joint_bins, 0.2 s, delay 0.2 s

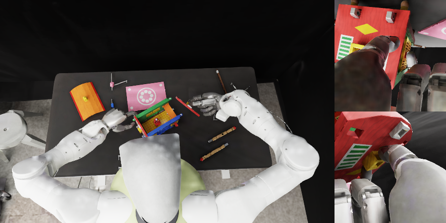R joints 96 -63 -22 93 5 23 -26, 436 -148 233, -23 96 -15, -44 3 89, 22, tips -40 -78 198, -37 -107 197, -20 -74 103, 1 -77 96, 20 -84 87. L joints 59 -60 -6 91 -98 -29 17, 416 126 79, 13 -67 -73, 89 -24 38, 20, tips -43 79 197, -42 107 197, -20 74 102, 0 76 96, 18 82 86. Camera 58 -20 1217, 33 -2 -94, -3 -100 1

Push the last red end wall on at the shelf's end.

132 136 116 121 145 124 127 0 128 128 128 128 128 128 128 128 128 128 128 128 128 128 128 128 129 128 127 128 128 128 53 128 128 128 128 128 128 128 128 128 128 128 128 128 128 128
